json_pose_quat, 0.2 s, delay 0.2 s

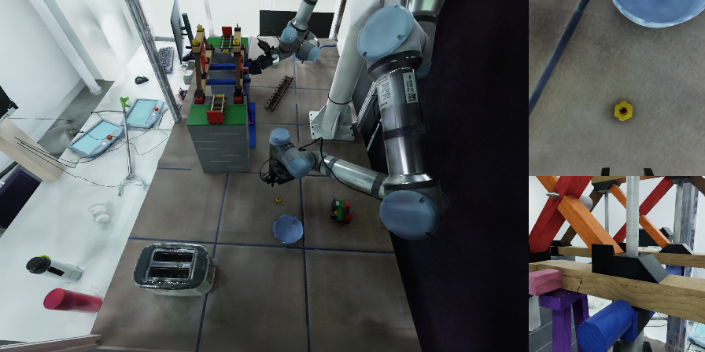R 549 -71 309, 83 53 -18, 54 -84 -1, 20. L 348 525 109, 1 0 -100, 88 47 1, 31. Camera 384 1118 1019, 2 -57 -82, -100 -5 1
{"right": {"position": [0.549, -0.071, 0.309], "rotation": [0.183, -0.737, -0.214, -0.614], "gripper": 0.020}, "left": {"position": [0.348, 0.525, 0.109], "rotation": [0.003, 0.516, 0.857, 0.002], "gripper": 0.031}}

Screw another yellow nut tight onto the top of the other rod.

{"right": {"rotation": [0.182, -0.737, -0.214, -0.614], "gripper": 0.000}, "left": {"position": [0.335, 0.553, 0.107], "rotation": [-0.002, 0.527, 0.850, 0.000], "gripper": 0.032}}
